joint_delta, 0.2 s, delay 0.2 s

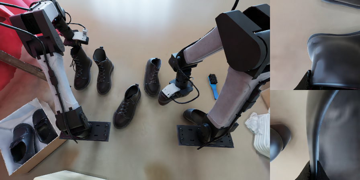R joints 18 111 47 -38 3 -105, 213 -192 100, -20 -12 -97, 83 51 -23, 5. L joints 20 147 131 -71 8 110, 482 402 182, 9 -11 -99, -100 0 -9, 9. Camera -73 9 705, 46 6 -89, 5 -100 -4

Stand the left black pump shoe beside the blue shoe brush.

R500500500498500500495 L500506489463492514491
